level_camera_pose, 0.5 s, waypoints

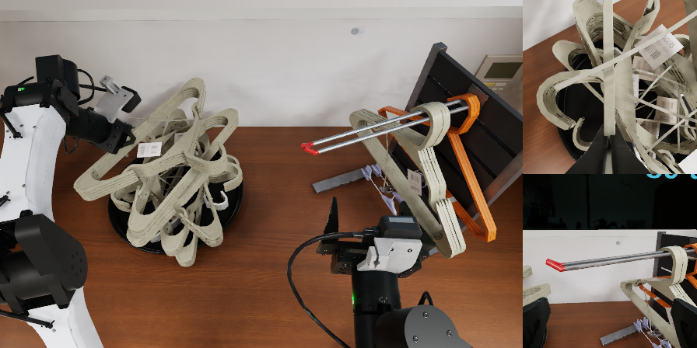R 147 415 249, 8 -14 99, 100 0 -8, 95. L -298 543 508, 28 83 48, 86 0 -50, 4. Camera 779, -1 80 60, 100 1 0
R537604312508486599600500492095 L426636377528583548586500450004

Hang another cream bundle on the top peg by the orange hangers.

L426634377530582549586499449000
